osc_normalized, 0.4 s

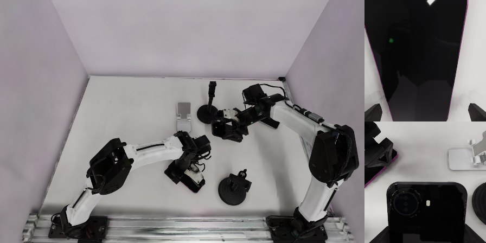R 355 -147 134, -2 66 -75, 100 1 -1, 72. L 215 28 27, 1 4 -100, -75 66 2, 94. Camera -103 34 888, 55 -1 -84, 0 -100 1

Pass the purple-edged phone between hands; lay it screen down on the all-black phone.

[0.000, 0.000, 0.000, 0.000, 0.000, 0.000, 0.36, 0.000, -0.001, -0.052, 0.000, 0.000, 0.000, -1.00]
